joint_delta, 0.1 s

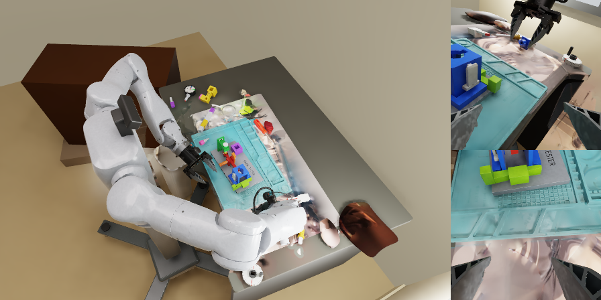R joints 22 -40 -68 -86 64 -8 43, 398 -236 65, 3 53 -85, 99 -13 -5, 59. L joints 27 -29 32 -123 -64 -15 9, 269 -19 80, 38 -84 -39, -83 -49 26, 82. Camera 68 -577 1118, 26 51 -82, 89 -45 0

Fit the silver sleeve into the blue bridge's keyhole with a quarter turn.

R534484479501488568504501 L500500500500500500500501
